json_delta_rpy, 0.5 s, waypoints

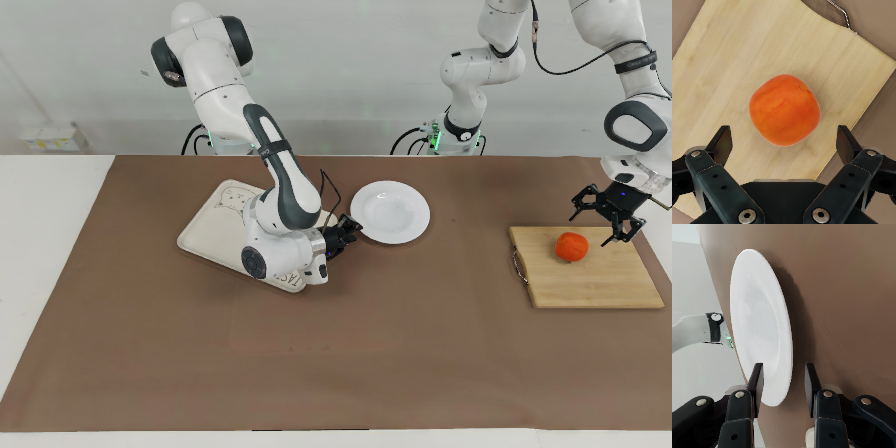R 489 18 53, -58 63 -52, 35 -39 -85, 36. L 521 595 107, 14 -20 -97, -83 -55 0, 87. Camera 1059 -44 887, -58 1 -81, 0 100 1

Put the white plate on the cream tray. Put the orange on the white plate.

{"right": {"position": {"x": -20.3, "y": 20.5, "z": -24.2}, "rotation": {"roll": -0.4, "pitch": -0.5, "yaw": -0.6}, "grip": 0.42}, "left": {"position": {"x": 6.8, "y": -10.7, "z": -38.4}, "rotation": {"roll": 0.2, "pitch": 0.3, "yaw": -0.2}}}
